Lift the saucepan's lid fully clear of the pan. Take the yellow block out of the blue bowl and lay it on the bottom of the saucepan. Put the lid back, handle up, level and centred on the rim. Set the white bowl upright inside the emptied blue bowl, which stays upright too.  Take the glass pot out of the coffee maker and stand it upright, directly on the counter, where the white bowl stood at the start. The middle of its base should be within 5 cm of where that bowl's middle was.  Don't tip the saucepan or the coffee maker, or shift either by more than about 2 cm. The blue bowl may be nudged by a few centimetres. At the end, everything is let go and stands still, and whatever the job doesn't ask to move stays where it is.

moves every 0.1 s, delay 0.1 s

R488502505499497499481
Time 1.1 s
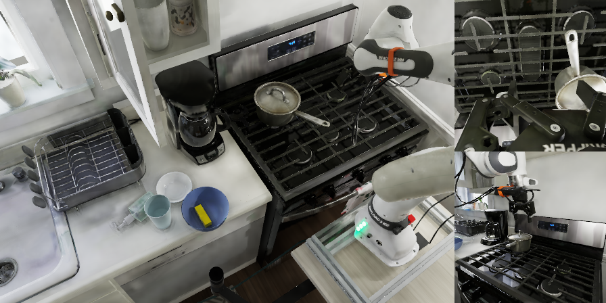C553 R612724491491598519409499459088e643625367

R477505510498494498481
R457509518497489497483
R442511527496485496493
R430514535495482496500
R425516540494480495500
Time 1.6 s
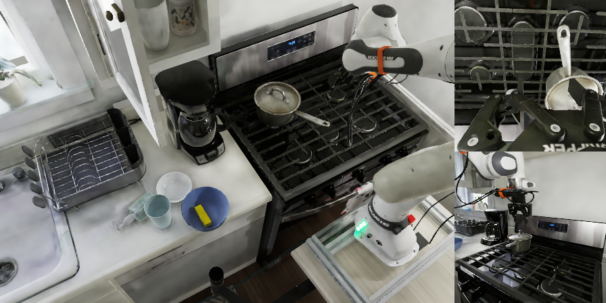C553 R601726493492598516413501450068e640624375

R423517542493479495500
R423518543492479495500
R423518542492480495500
R423517542492480495500
R426515539492480495500
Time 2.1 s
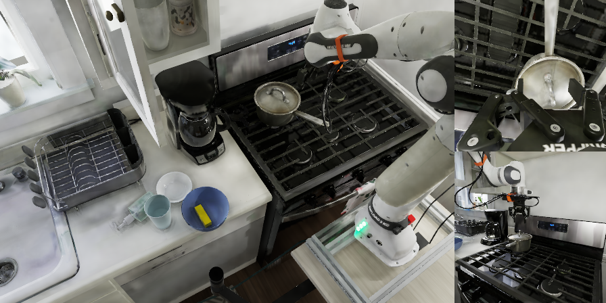C553 R573732504495600509429503430068e626624397

R429514537493481495500
R442511532494485496500
R453508527495488497500
R471504519496492498500
R483500513497495499500
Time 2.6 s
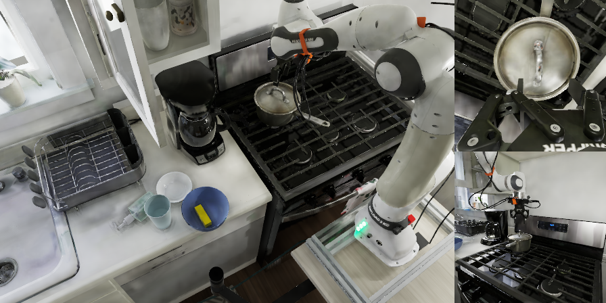C553 R552737514500600502444502417068e611632415

R492497507497497500500
R495495504
R496495502
R497496501
R497497501
